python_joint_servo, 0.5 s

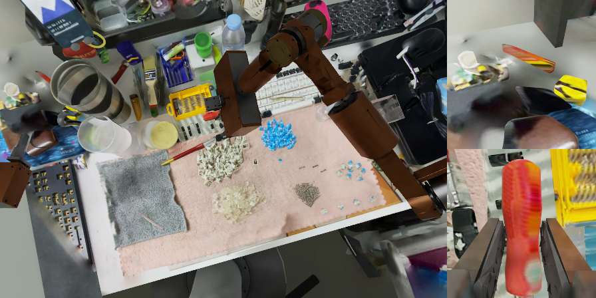R joints 151 -91 -120 -55 56 91 -57, 500 -14 71, -7 37 -93, 98 19 0, 16. L joints 107 106 -89 -115 20 29 -15, 421 465 129, 93 0 -36, -1 -100 -3, 84. Camera 322 -42 694, 14 2 -99, 1 -100 -2
right.servo_j([2.641, -1.593, -2.095, -0.963, 0.974, 1.582, -0.993])
right.gripper.move(0.016)
left.servo_j([1.862, 1.857, -1.550, -2.014, 0.344, 0.505, -0.263])
left.gripper.move(0.084)

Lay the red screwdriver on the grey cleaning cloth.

right.servo_j([2.496, -1.728, -2.107, -1.314, 0.759, 1.672, -0.543])
right.gripper.move(0.001)
left.servo_j([1.858, 1.852, -1.551, -2.017, 0.340, 0.512, -0.265])
